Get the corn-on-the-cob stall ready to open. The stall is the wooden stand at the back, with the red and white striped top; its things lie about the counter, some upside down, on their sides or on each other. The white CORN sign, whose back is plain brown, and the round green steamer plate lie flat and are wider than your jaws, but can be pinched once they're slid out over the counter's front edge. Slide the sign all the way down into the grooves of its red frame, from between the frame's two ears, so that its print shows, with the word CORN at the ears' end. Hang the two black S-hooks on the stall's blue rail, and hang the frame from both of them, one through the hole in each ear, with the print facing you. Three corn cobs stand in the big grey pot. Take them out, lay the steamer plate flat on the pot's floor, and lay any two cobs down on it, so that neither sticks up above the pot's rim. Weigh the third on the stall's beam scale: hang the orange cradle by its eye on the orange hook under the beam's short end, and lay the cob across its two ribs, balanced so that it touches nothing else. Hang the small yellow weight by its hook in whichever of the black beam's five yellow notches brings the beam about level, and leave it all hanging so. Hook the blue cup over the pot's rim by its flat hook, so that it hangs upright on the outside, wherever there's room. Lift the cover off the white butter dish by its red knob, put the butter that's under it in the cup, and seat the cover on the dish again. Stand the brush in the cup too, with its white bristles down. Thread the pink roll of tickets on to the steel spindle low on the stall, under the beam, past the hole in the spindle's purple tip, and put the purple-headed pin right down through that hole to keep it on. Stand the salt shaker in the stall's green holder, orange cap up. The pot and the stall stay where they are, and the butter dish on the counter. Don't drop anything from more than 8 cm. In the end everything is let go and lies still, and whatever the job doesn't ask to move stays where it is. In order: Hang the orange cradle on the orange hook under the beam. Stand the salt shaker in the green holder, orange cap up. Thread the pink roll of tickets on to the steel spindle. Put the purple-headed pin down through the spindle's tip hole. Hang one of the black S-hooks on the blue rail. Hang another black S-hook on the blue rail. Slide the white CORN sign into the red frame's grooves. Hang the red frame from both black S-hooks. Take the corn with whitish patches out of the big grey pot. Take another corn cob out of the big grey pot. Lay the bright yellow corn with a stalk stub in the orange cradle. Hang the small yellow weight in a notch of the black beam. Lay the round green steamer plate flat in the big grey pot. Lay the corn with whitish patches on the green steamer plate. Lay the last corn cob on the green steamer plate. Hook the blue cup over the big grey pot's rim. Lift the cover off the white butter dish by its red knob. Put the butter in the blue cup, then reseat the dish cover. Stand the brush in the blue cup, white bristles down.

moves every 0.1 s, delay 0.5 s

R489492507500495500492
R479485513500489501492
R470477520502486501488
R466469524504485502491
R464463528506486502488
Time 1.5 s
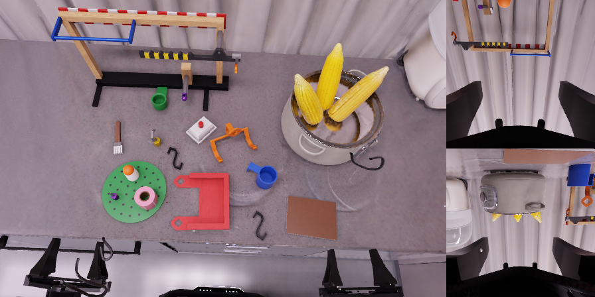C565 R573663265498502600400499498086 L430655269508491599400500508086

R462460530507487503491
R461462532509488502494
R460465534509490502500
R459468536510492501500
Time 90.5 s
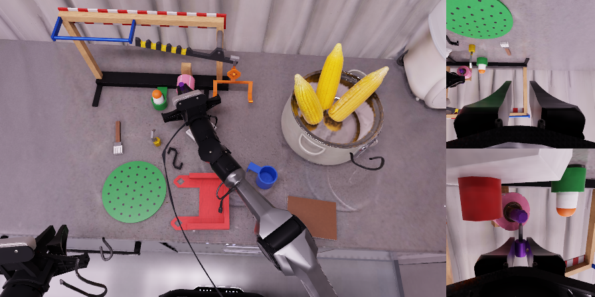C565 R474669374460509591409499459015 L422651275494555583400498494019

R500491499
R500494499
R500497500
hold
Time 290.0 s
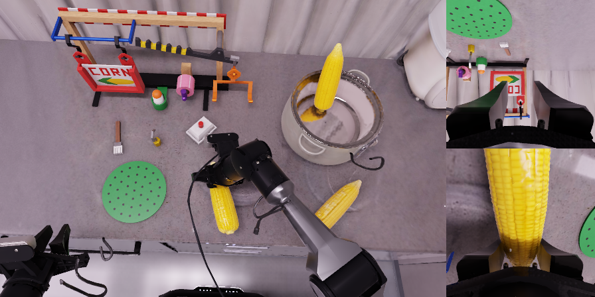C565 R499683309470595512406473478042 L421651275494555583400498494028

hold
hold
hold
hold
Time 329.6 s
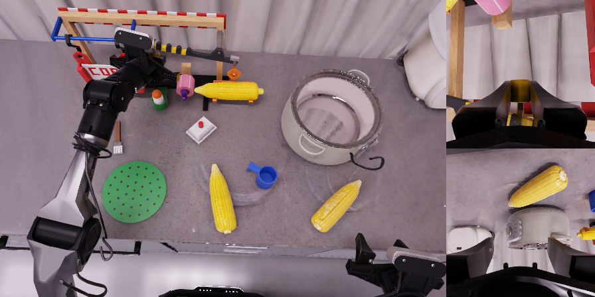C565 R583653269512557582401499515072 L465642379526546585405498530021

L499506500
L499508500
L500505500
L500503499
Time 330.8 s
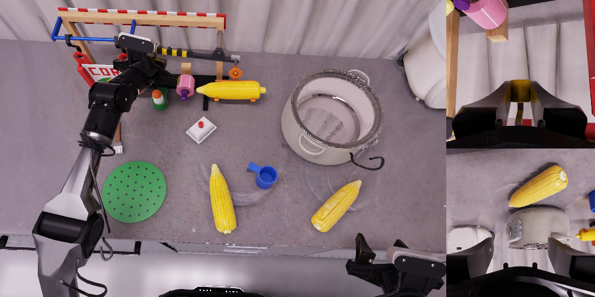C565 R583653269512557582401499515072 L464649381525547584404499529021

L500504498
L500504498
L500503498
L499501498
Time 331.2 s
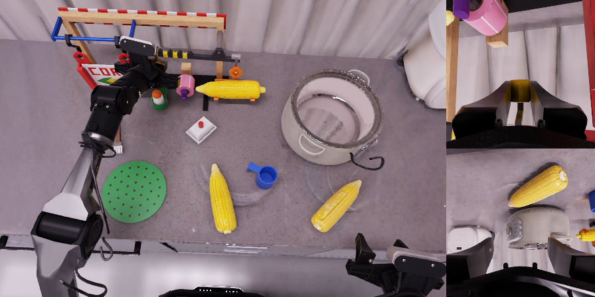C565 R583653269512557582401499515072 L464651381525547584404498529021

L499499497
L499497497
L499497497
L499497497
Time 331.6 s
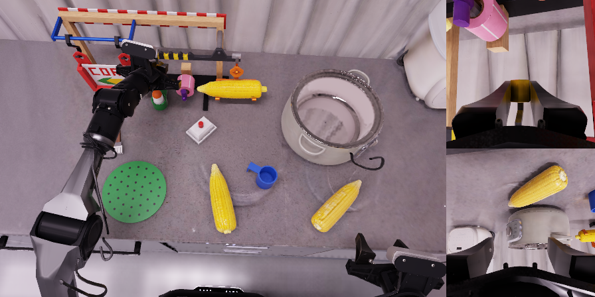C565 R583653269512557582401499515072 L465654381525547584405498530021

L499497497
L499497498
L500498499
hold
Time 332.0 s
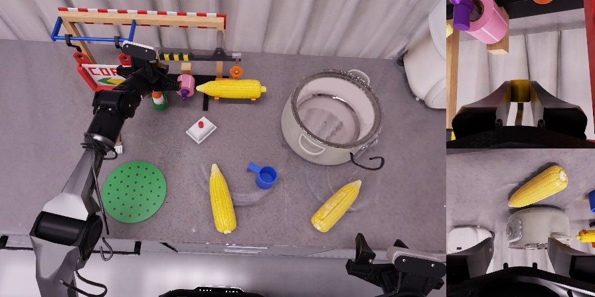C565 R583653269512557582401499515072 L465654381525547584405498530021

hold
hold
hold
hold
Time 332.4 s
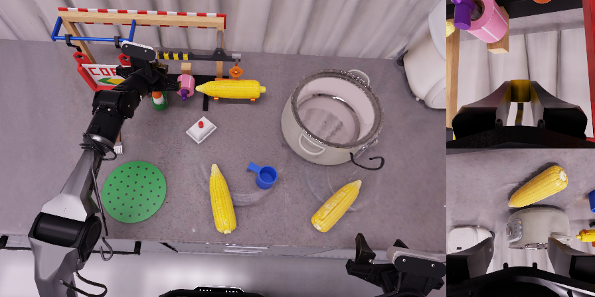C565 R583653269512557582401499515072 L464654381525547585405498530021

hold
hold
L500500500500499500532
L500500500500499500532
L500500500500500499525
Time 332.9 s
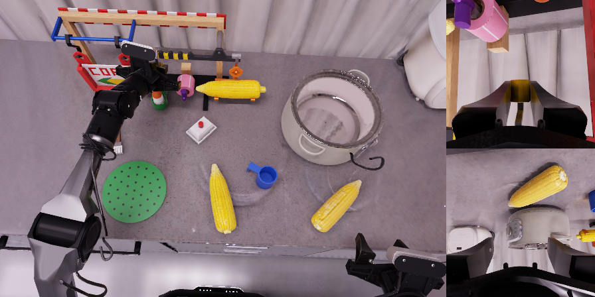C565 R583653269512557582401499515072 L464653381525547585405498530021

L501500500500500500506
hold
hold
hold
hold
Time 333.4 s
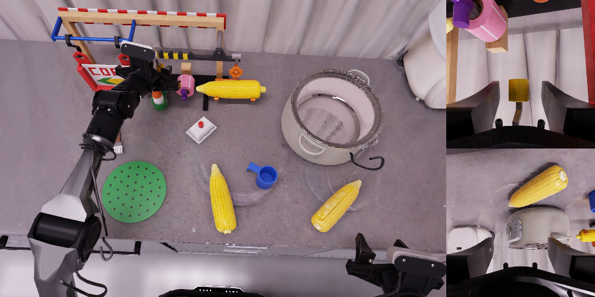C565 R583653269512557582401499515072 L464653381525547585404499529051

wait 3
L498499491
L496498483
L494499476
L493499475500500500500
L493505475497500500500
L493512476494500500500
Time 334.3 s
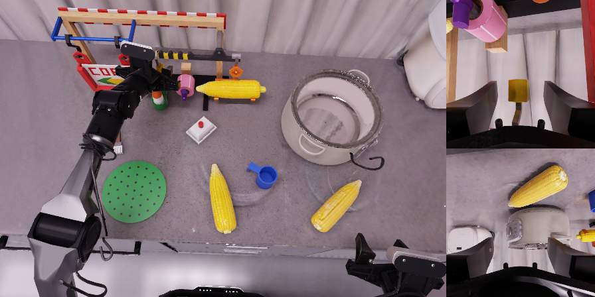C565 R583653269512557582401499515072 L464654380525547585404499529052

L493529474487499500500
L493545471480499501500
L491557466473497501500
L489564461469496502500
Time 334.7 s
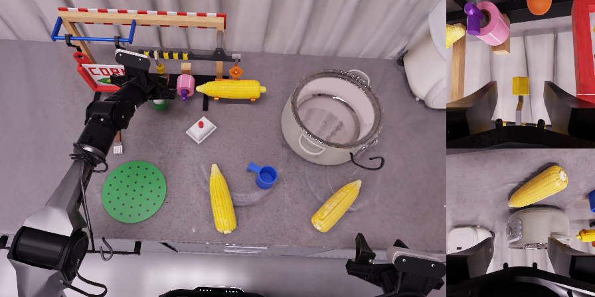C565 R583653269512557582401499515072 L462652373525547585404499529052

L485564456467494504500
L483561453467493505500
L480555451468492505500
L478551449469491506500
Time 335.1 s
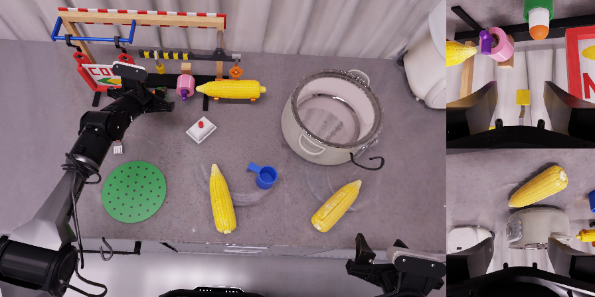C565 R583653269512557582401499515072 L461658364524557579404501528052

L478543452472491506500
L477538454474491507500
L480531460478492506500
L482528464480493506500
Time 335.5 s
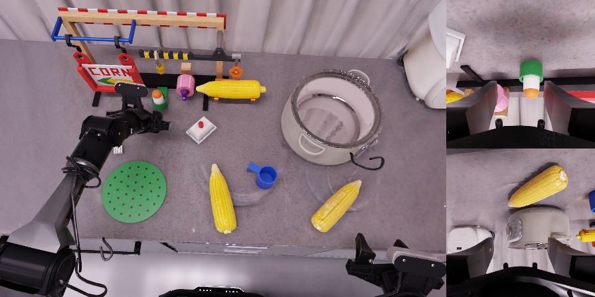C565 R583653269512557582401499515072 L456673351517578560402504521052

L487524473484495505500
L490522479487497504500
L493520483489499503500
L494520484489500503500
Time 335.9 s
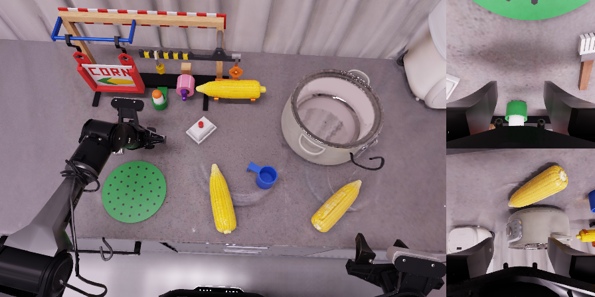C565 R583653269512557582401499515072 L450680340507590543401503511052

L494520484489500503500
L494520484489500503500
L495518486491500502500
L496515490493500502500
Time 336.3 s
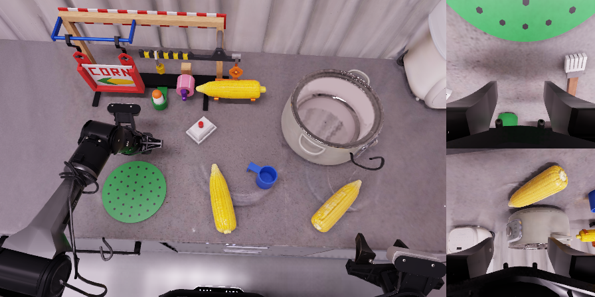C565 R583653269512557582401499515072 L448682336503592538400501506052

L497511495495500501500
L498506498
L499502499
hold
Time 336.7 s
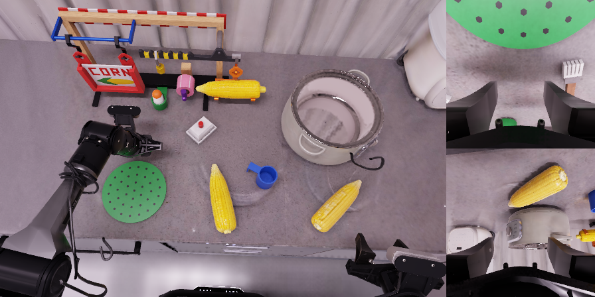C565 R583653269512557582401499515072 L447684334502594534400500506052

hold
hold
hold
hold
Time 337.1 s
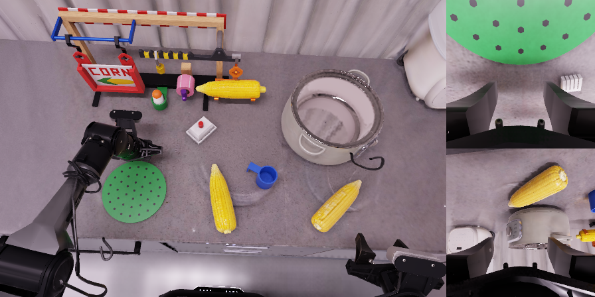C565 R583653269512557582401499515072 L447687332501596529400499506052

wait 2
L500509501
L500519501
L500521501
L500519502
L501514502
L501509501
L501507501
L501506500
L500506492
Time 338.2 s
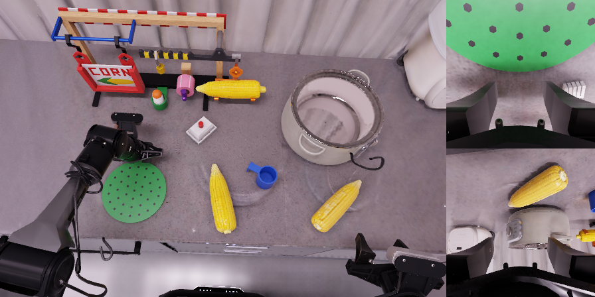C565 R583653269512557582401499515072 L446691332501596529400499507052

L500506483
L500506476
L500507472
L500508472
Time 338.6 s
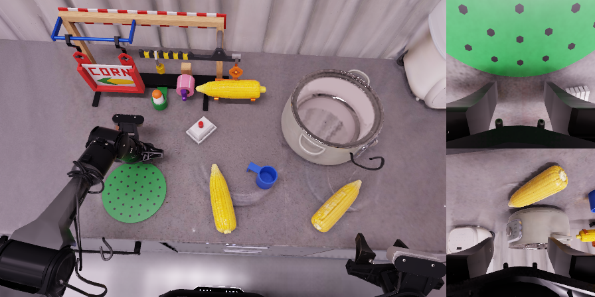C565 R583653269512557582401499515072 L446692332501596529400499507052

L502509471
L503510471
L503511470498500501500
L502512470497500501500
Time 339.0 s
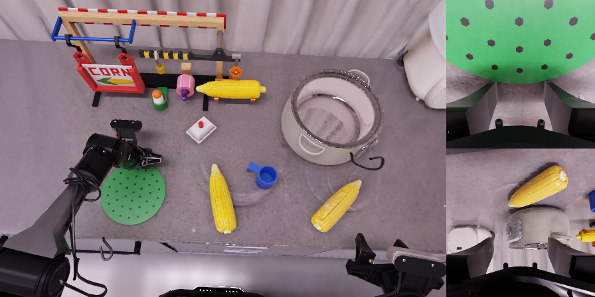C565 R583653269512557582401499515072 L445692327501595530400500506052

L502513469497500501500
L502513470496500501500
L502514472496501501500
L502514475496501501500
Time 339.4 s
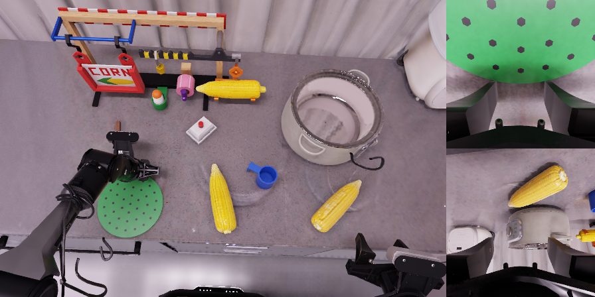C565 R583653269512557582401499515072 L445692320501595532400499506052

L502514481496501501500
L501514483496501501500
L501515483496501501500
L501515482496501501500
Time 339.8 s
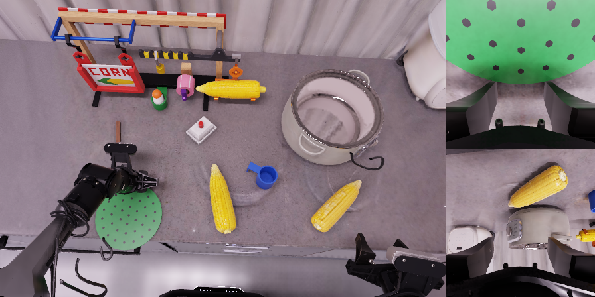C565 R583653269512557582401499515072 L445692312501595532400499505052

L501515482495500501500
L501515482495500501500
L501515482495501501500
L501515485495501501500
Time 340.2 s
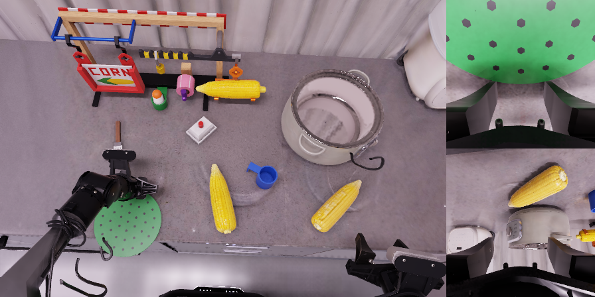C565 R583653269512557582401499515072 L445692309501595532400499505052

L501515487495501502500
L501515489495501502500
L501515489495501501500
L501515489495501501500
